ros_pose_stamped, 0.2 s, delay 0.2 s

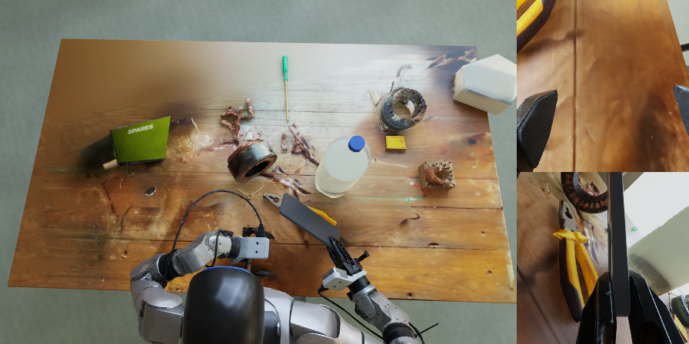R 174 -206 93, 85 51 -16, 46 -55 70, 8. L 141 -59 53, -8 -78 -62, -100 6 5, 82. Camera 66 -45 1017, 29 2 -96, 3 -100 -1
right_pose: {position: {x: 0.1744, y: -0.2062, z: 0.0927}, orientation: {x: 0.599, y: 0.470, z: 0.644, w: 0.083}}
right_gripper: {position: 0.0081}
left_pose: {position: {x: 0.1411, y: -0.0594, z: 0.0529}, orientation: {x: 0.623, y: -0.649, z: 0.284, w: 0.333}}
left_gripper: {position: 0.0822}

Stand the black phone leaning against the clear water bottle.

right_pose: {position: {x: 0.2191, y: -0.2046, z: 0.1149}, orientation: {x: 0.620, y: 0.435, z: 0.647, w: -0.086}}
right_gripper: {position: 0.0000}
left_pose: {position: {x: 0.1481, y: -0.0622, z: 0.0597}, orientation: {x: 0.617, y: -0.647, z: 0.303, w: 0.329}}
